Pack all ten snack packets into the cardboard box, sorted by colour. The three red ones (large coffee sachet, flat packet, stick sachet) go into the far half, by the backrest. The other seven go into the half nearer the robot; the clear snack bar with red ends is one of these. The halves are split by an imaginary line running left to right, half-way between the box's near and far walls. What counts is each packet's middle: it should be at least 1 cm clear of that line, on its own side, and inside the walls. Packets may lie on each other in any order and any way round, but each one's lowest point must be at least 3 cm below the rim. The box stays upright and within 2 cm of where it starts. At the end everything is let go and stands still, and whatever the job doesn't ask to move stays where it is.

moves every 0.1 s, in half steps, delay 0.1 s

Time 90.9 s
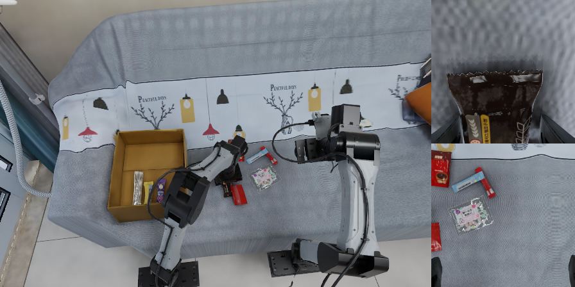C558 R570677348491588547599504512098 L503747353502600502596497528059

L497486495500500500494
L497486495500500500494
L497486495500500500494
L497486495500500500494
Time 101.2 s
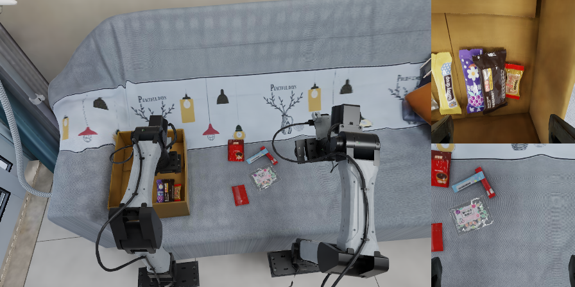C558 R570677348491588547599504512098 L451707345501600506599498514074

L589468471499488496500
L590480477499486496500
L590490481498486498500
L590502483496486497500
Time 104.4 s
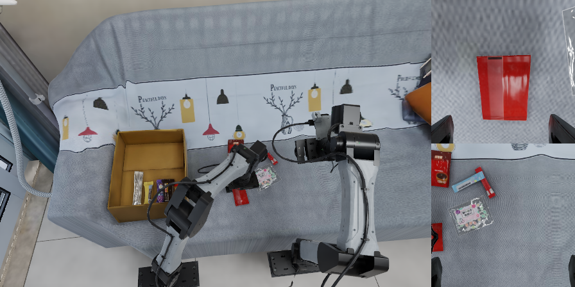C558 R570677348491588547599504512098 L515734341501600501597498523074

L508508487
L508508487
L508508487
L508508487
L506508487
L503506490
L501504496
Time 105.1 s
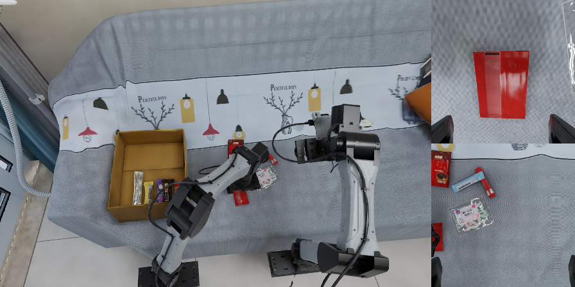C558 R570677348491588547599504512098 L516735339501600500597499523074

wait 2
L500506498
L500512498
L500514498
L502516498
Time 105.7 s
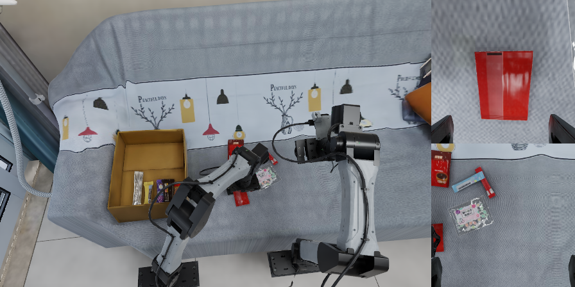C558 R570677348491588547599504512098 L516736339501600500597500524074

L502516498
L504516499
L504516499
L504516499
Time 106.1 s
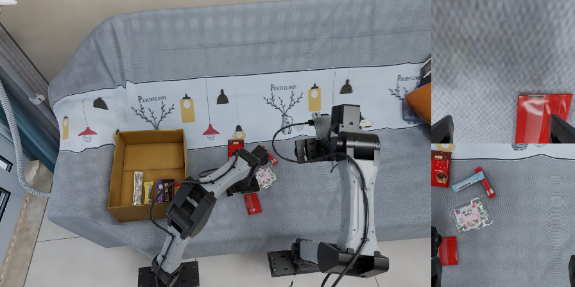C558 R570677348491588547599504512098 L516739338500600499597500524074

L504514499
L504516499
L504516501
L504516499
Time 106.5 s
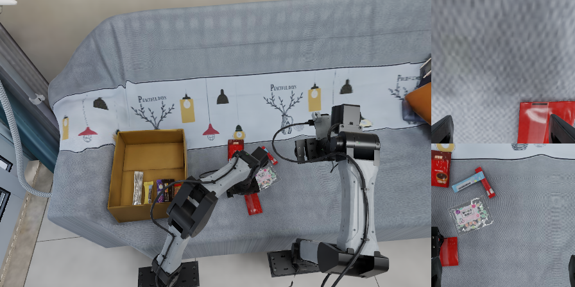C558 R570677348491588547599504512098 L516741338500600500597500524074

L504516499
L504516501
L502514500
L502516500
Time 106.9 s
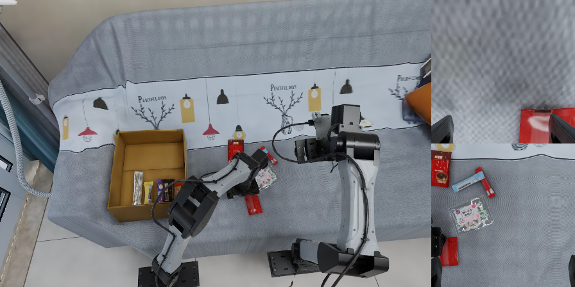C558 R570677348491588547599504512098 L516744338500600500597500524074

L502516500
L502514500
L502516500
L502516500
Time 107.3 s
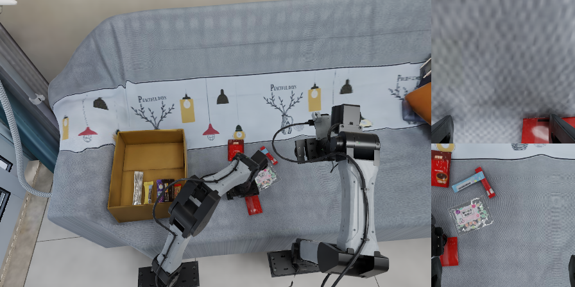C558 R570677348491588547599504512098 L516746338501600500597500524074

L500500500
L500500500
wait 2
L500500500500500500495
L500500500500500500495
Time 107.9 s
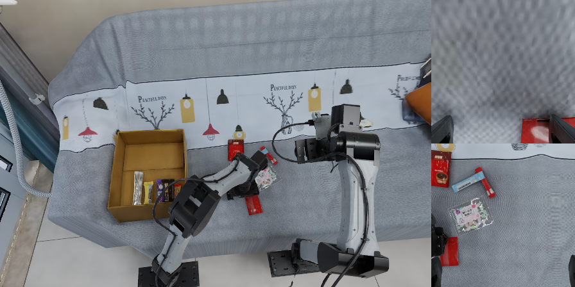C558 R570677348491588547599504512098 L517746338501600500597499524073

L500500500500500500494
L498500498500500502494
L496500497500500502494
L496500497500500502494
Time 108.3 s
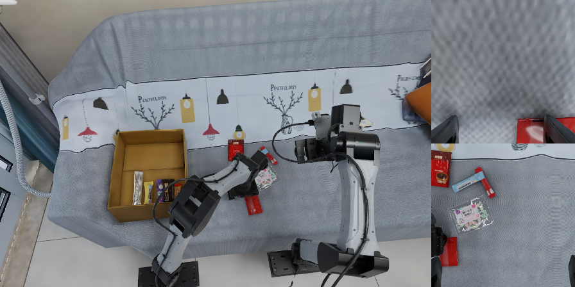C558 R570677348491588547599504512098 L517746338502600500597498524065

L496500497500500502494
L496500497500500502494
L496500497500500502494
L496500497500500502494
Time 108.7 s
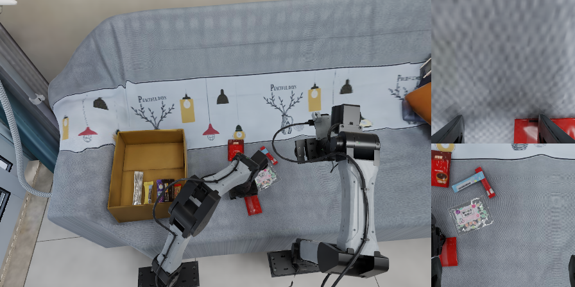C558 R570677348491588547599504512098 L517746338502600500597498524056

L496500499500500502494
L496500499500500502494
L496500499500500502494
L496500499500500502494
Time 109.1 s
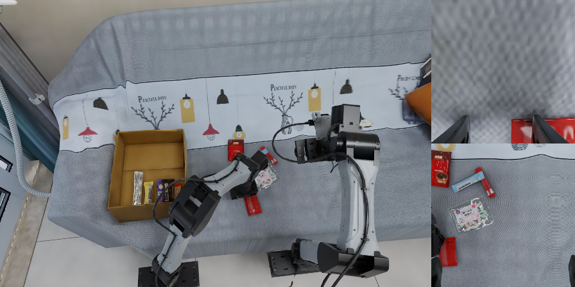C558 R570677348491588547599504512098 L517746338502600500597498524048

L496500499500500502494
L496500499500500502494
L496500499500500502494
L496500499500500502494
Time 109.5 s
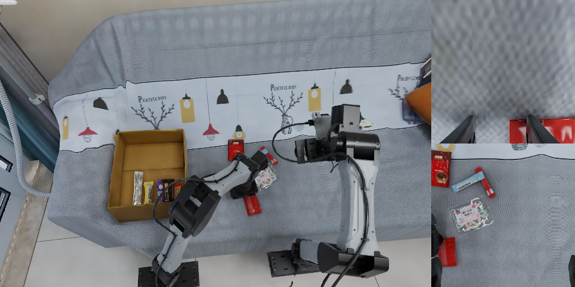C558 R570677348491588547599504512098 L517746338502600500597498525039

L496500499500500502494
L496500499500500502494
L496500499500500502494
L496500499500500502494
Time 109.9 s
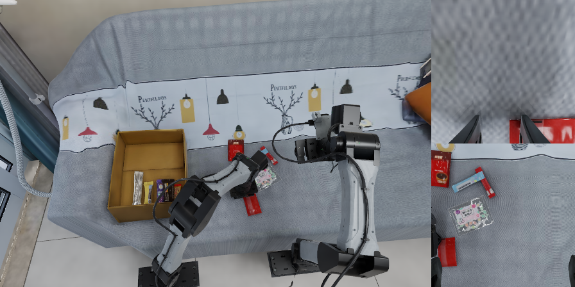C558 R570677348491588547599504512098 L517746338502600500597498525030

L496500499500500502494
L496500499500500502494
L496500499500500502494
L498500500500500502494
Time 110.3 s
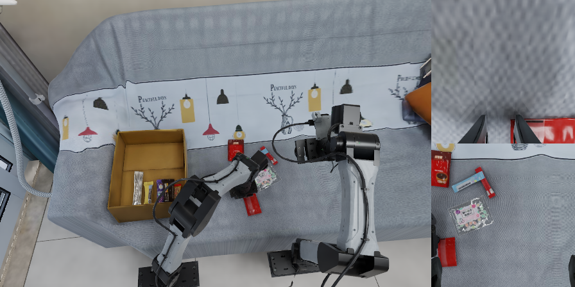C558 R570677348491588547599504512098 L517746338502600500597499525022

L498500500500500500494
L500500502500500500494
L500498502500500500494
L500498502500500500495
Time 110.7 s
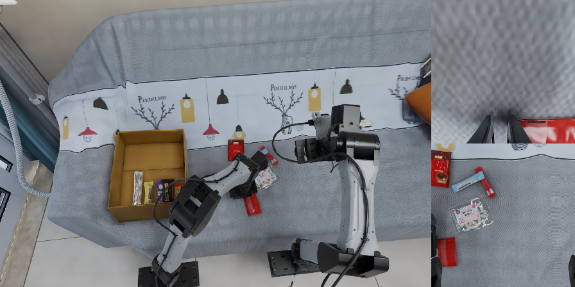C558 R570677348491588547599504512098 L517746337501600499597499525013

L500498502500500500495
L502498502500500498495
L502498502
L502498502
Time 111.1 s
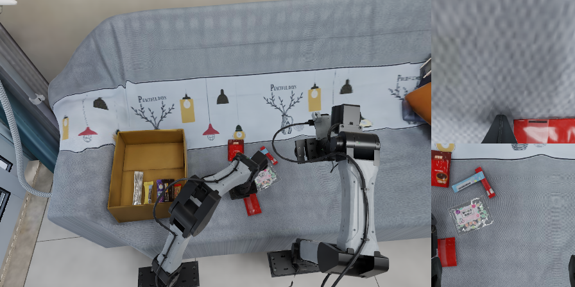C558 R570677348491588547599504512098 L517747337501600499597500525000

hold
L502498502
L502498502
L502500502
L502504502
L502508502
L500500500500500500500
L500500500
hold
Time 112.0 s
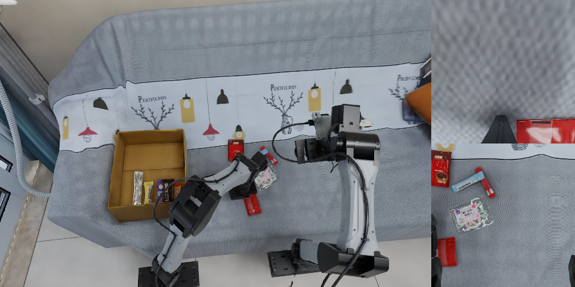C558 R570677348491588547599504512098 L516747337500600498597500525000

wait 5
L507474497500500500540
L513450494500500500540
L534428487503498496540
L556408480505496493535
L559416472505496493526
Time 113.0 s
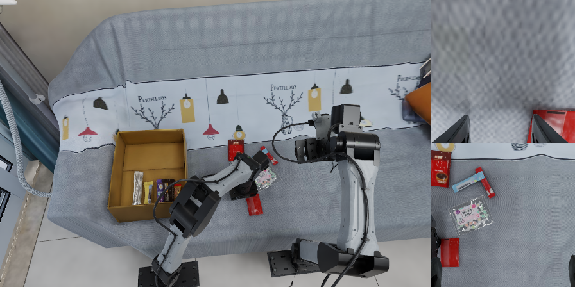C558 R570677348491588547599504512098 L517743336498600498597502525057

L547430471503496494510
L534446477503496494500
L527450484503496494500
L524454491503496494500
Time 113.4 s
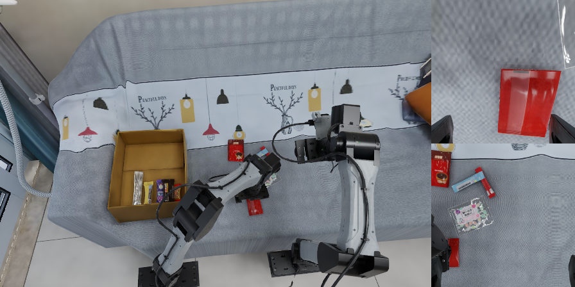C558 R570677348491588547599504512098 L524738332498600498597502525075

L523462493503496492500
L521472495503498492500
L521482493503498494500
L524486491503498494500
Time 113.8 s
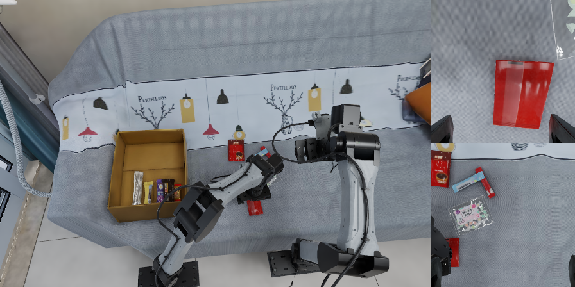C558 R570677348491588547599504512098 L525737331499600499597502526075

L524488491503500494500
L521488495503500494500
L518488501503498494500
L516488502503498494500
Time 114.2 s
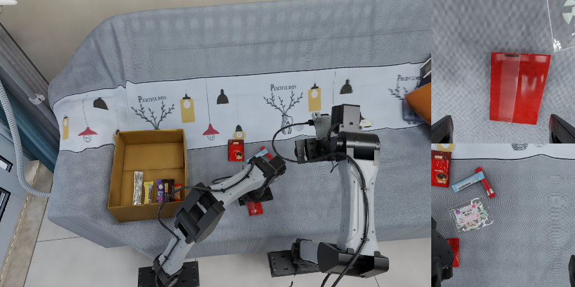C558 R570677348491588547599504512098 L526737329498600499597502526075

L516488502503498494500
L516488502503500494500
L514488502503500494500
L514488502503500494500
L516488502503500494500
L516488502503500494500
L516488502503500494500
L516488502503500494500
L516488502503500494500
L514488502503500494500
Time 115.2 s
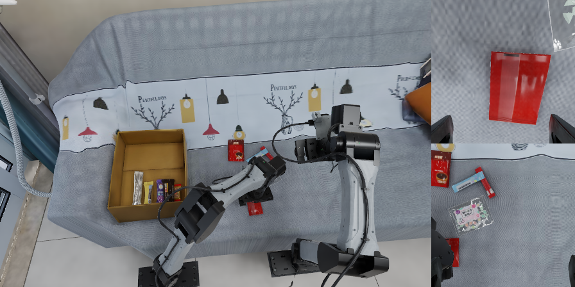C558 R570677348491588547599504512098 L527737329498600499597502526075

L514488504503500494500
L511490506503500494500
L511490506503500494500
L511490506503500494500
L511490506503500494500
L511488506503500494500
L511490506503500494500
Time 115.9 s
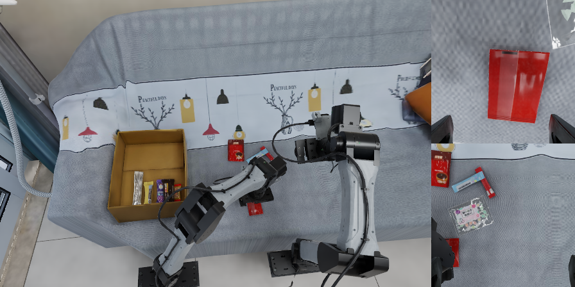C558 R570677348491588547599504512098 L527736329499600499597502526075

L509490505
L508494503
L506494503
L508494503
L506494503
L508498503
L508504501
L508508501
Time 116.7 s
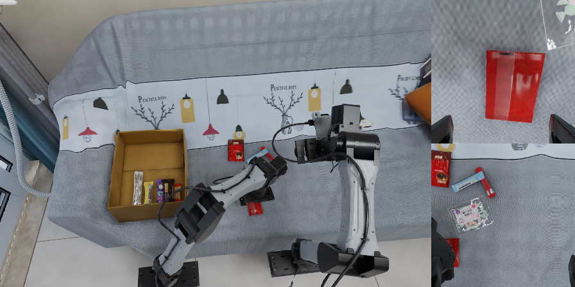C558 R570677348491588547599504512098 L528736329499600500597501526075

L508514499501504496500
L507520497
L505522495498506500500
L503528490496506501500
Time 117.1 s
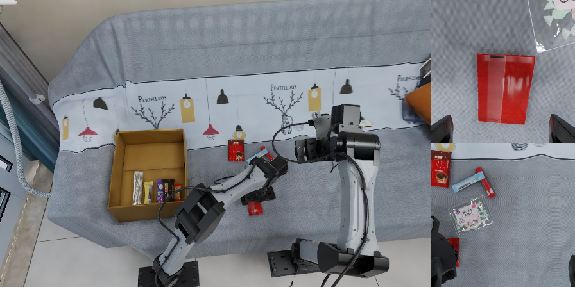C558 R570677348491588547599504512098 L529736330502600501597498526075

L502532488496508501500
L500534488495508503500
L500540488493510503500
L500542490493510503500
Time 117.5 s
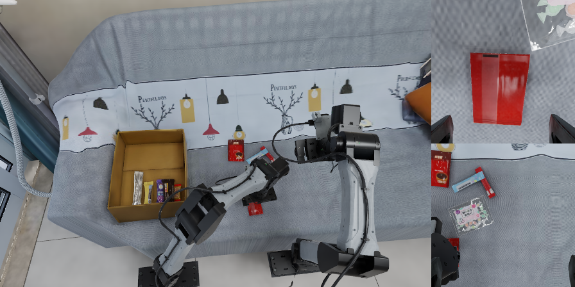C558 R570677348491588547599504512098 L531737330503600502597497524075

L498542490493510503500
L496544489493508505500
L496544487493508503500
L496542487493506503500
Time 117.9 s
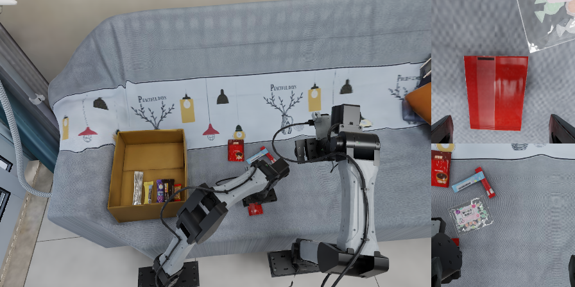C558 R570677348491588547599504512098 L531739330503600502597497523075

L494544489493506503500
L495544491495506503500
L496544489495506503500
L494544489493506503500
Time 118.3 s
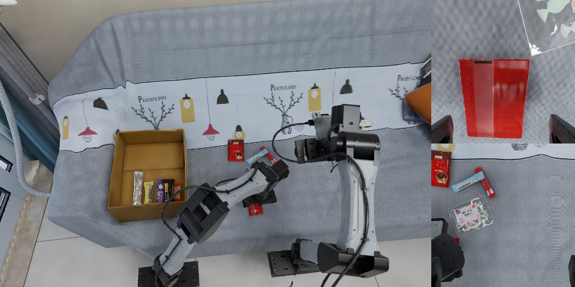C558 R570677348491588547599504512098 L531742329503600502597497522075

L494544489493506503500
L493542491493506503500
L493544491493506503500
L493544491493504503500
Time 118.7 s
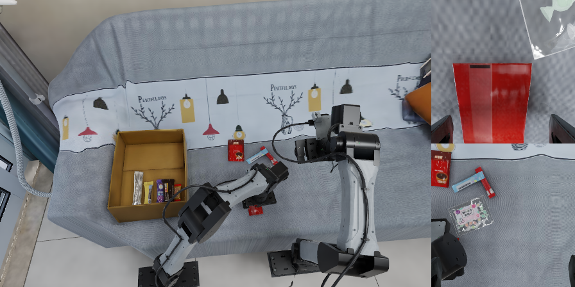C558 R570677348491588547599504512098 L531745329503600502598497522075

L491544491493504503500
L492538489493504505500
L492532489495504503500
L491528491495504503500
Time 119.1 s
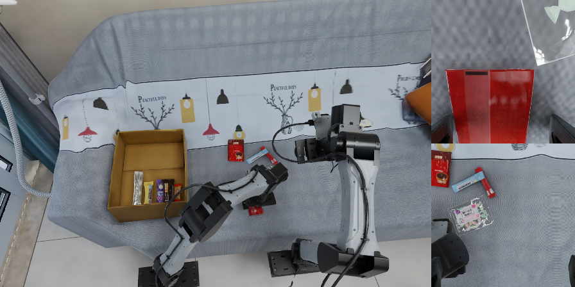C558 R570677348491588547599504512098 L531747329503600502598497522075

L492526489493504503500
L500500500500500500500
hold
L500498500
hold
L500498500500500500495
L500500500500500500495
L500500500500500500494
L500500500500500500494
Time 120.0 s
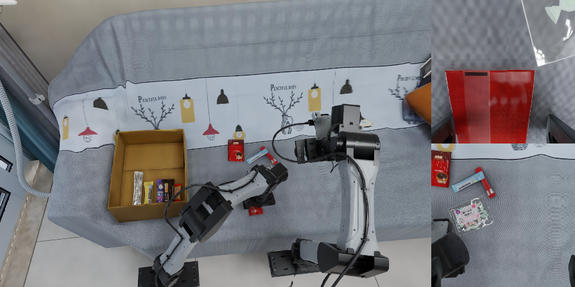C558 R570677348491588547599504512098 L531747329503600502598497522070

L500500500500500500494
L500500500500500500494
L500500500500500500494
L500500500500500500494
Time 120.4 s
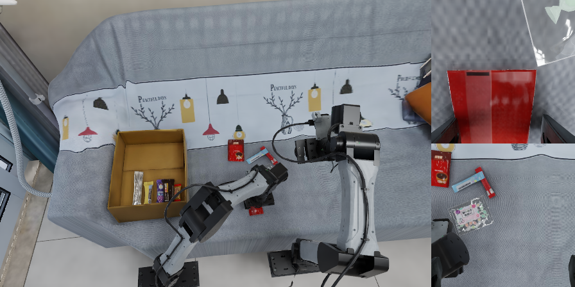C558 R570677348491588547599504512098 L531747329503600502598497522061

L500500500500500500494
L500500500500500500494
L500500500500500500494
L500500500500500500494
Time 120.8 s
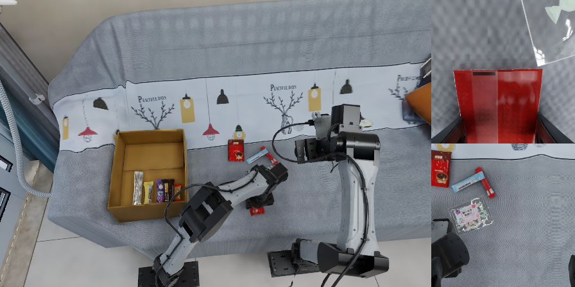C558 R570677348491588547599504512098 L531747329503600502598497522053

L500500500500500500494
L500500500500500500494
L500500500500500500495
L500500500500500500495
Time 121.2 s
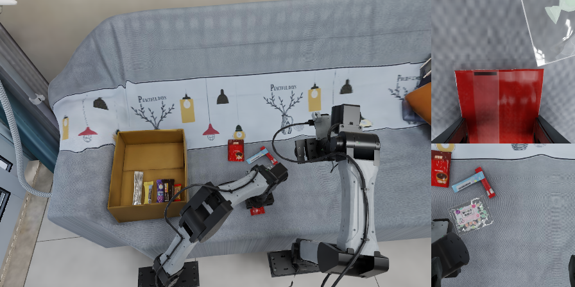C558 R570677348491588547599504512098 L531747329503600502598497522050

L500500500500500500507
L500502500
L500506500
L500508500
L500500500
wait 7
L491470503
L485438508
L459406518502500500500
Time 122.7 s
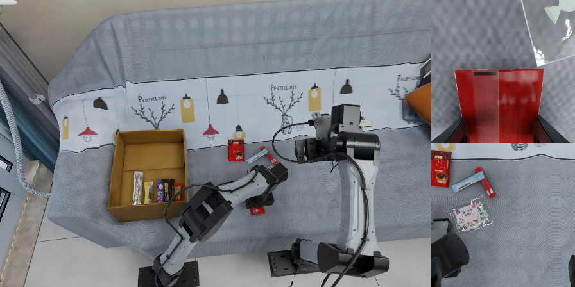C558 R570677348491588547599504512098 L531747329503600502598497522050

L433382526504502501500
L413384529506502501500
L408396533508504503500
L409418529507506505500
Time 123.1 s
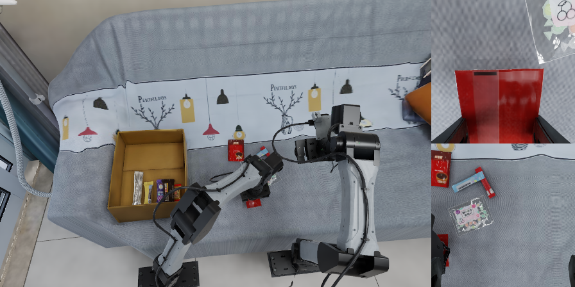C558 R570677348491588547599504512098 L525733334505600504597494523050

L411432525505508507500
L409436527507508507500
L405436528509508507500
L403436528509508507500
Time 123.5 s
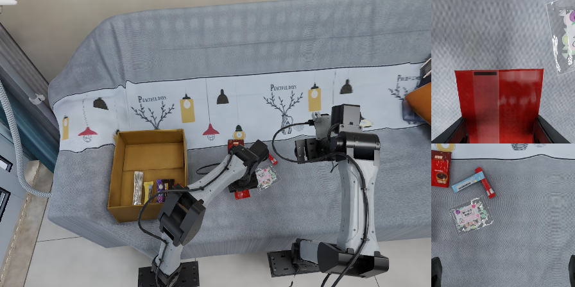C558 R570677348491588547599504512098 L514725339505600507597494523050

L403440528509508507500
L401444526509510507500
L403446526509510507500
L403446526511510508500
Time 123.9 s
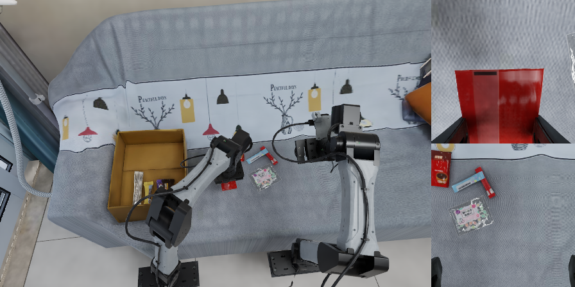C558 R570677348491588547599504512098 L502718344504599510597494523050

L403448526511510508500
L403448528511510508500
L405448528511510508500
L405448528513510506500
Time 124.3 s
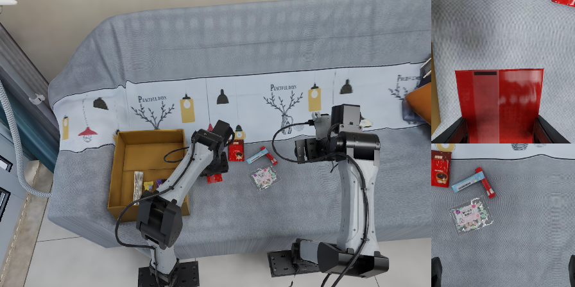C558 R570677348491588547599504512098 L489713350503599513597494522050

L407448526513510506500
L405448526513510506500
L407448528513510506500
L407452526513510506500
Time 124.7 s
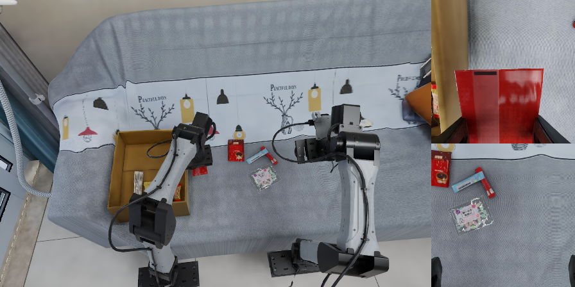C558 R570677348491588547599504512098 L476709355502598517598494521050

L407456524513512506500
L408462523513512506500
L409464525514512504500
L413474527514510502500
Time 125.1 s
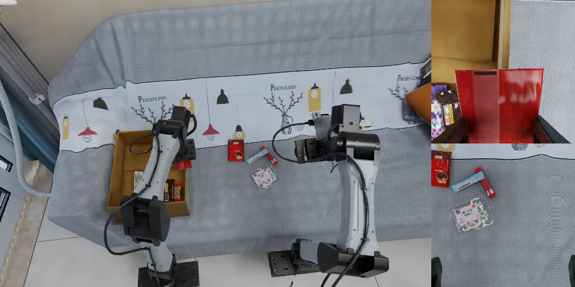C558 R570677348491588547599504512098 L461706360500598520598496520050

L416484532516512502500
L426510533514512502500
L437530539516512500500
L456558538514512498500
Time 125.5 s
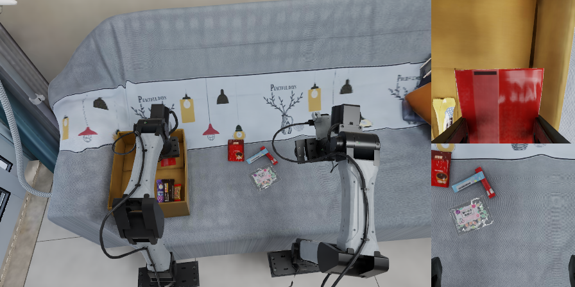C558 R570677348491588547599504512098 L447706363498597524598498519050

L466576535512510498500
L480580537512510498500
L486574540514508498500
L490560537512508498500
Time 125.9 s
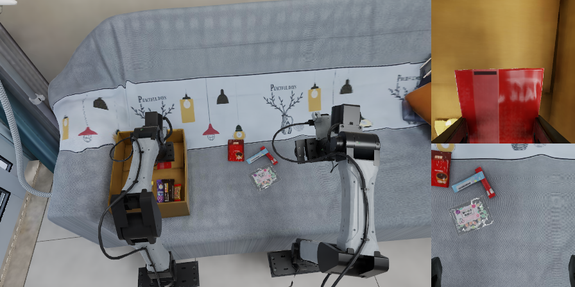C558 R570677348491588547599504512098 L442717364498597525599498517050

L491556533510506498500
L492550529509504497500
L492550523507504497500
L493546519505504497500
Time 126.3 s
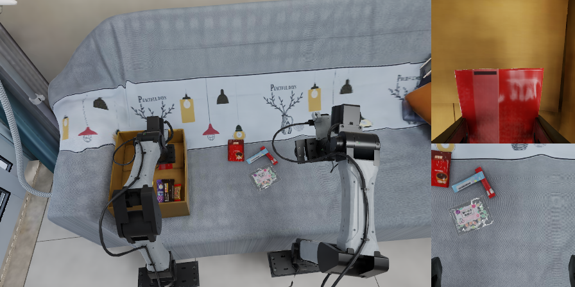C558 R570677348491588547599504512098 L442724367498596528599497516050

L492536515
L492532513
L492532511
L495536509
